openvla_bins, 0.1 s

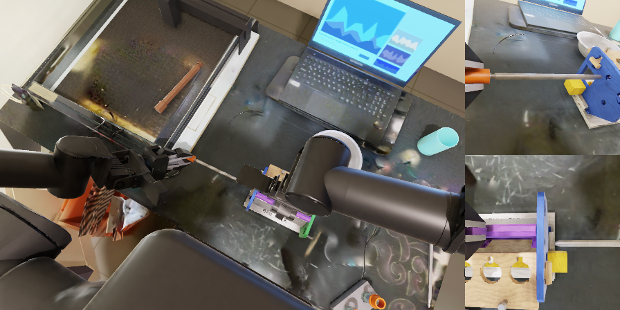R 129 132 762, 1 27 96, 43 -87 24, 8. L -137 8 827, 72 -15 68, -31 80 51, 17. Camera 899, 0 -28 -96

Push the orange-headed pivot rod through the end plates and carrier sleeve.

129 128 129 128 128 128 0 128 128 128 128 128 128 0
